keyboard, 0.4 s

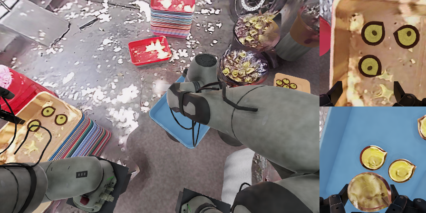R 137 726 319, -1 100 0, 95 1 -31, 73. L -684 684 224, 0 100 0, 92 0 -40, 88. Camera 1309, 0 92 39, 100 0 0

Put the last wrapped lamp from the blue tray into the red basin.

R> x39 L> x1
